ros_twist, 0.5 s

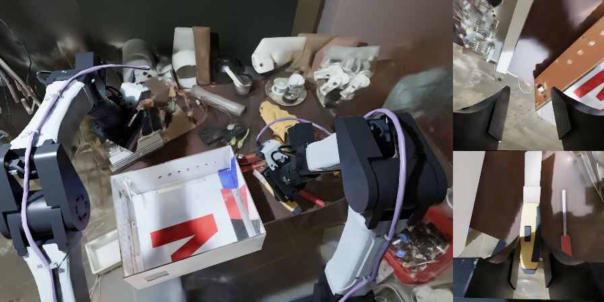R 304 -244 46, 33 22 -92, 47 -88 -4, 30. L 495 141 174, 25 -25 -93, -72 -69 -1, 61. Camera -10 -3 797, 54 -14 -83, -26 -97 0

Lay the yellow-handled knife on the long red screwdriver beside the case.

right_twist: {linear: {x: -0.001, y: 0.001, z: -0.021}, angular: {x: 0.00, y: 0.01, z: 0.00}}
right_gripper: {position: 0.000}
left_twist: {linear: {x: 0.047, y: -0.006, z: -0.075}, angular: {x: -0.03, y: -0.08, z: -0.19}}
left_gripper: {position: 0.060}
